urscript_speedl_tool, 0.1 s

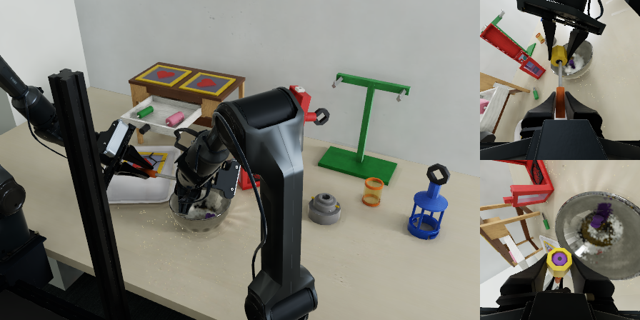R -110 599 841, -17 66 73, -21 70 -68, 38. L -216 599 878, 82 57 5, -31 51 -80, 16. Camera 706, 0 54 84, 100 0 0

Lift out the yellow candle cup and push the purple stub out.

speedl(in_tool([0.000, 0.000, 0.000, 0.00, 0.00, 0.00]), a=5) # right
rq_move(255) # right
speedl(in_tool([0.009, -0.002, 0.010, 0.00, 0.00, 0.00]), a=5) # left
rq_move(255) # left
